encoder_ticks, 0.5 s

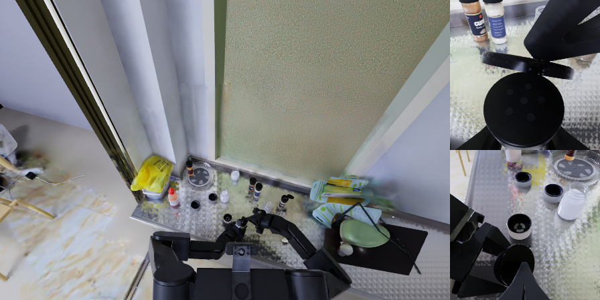R joints -15 37 34 -106 -42 27 37, 369 -81 136, 38 77 -51, 90 -44 0, 0. L joints 37 -21 -96 101 49 47 -6, 365 -62 61, 69 -60 -41, -65 -76 1, 37. Camera -110 68 1275, 64 -2 -77, 0 -100 3
1880,2468,2438,845,1573,2359,2469,0,2464,1807,954,3197,2600,2585,1978,37

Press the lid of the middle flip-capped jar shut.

1888,2447,2456,836,1596,2342,2480,0,2464,1807,954,3197,2600,2585,1978,24
